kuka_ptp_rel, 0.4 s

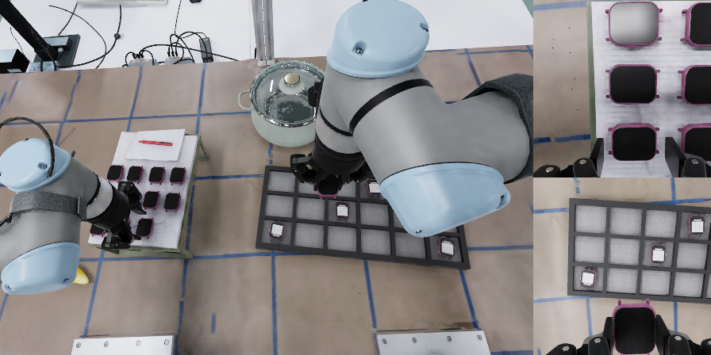R joints 108 -97 99 -93 -90 21, 381 -114 325, 0 0 -100, -4 -100 0, 38. L joints -80 -73 -129 -67 90 -75, 359 297 177, 0 0 -100, 100 -8 0, 57. Camera 178 -25 813, 41 4 -91, -2 -100 -5

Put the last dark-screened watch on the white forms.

R: GRIP(18.9)
L: PTP_REL {A1 9.78, A2 2.38, A3 5.41, A4 -7.95, A5 -0.28, A6 9.78}
L: GRIP(88.0)
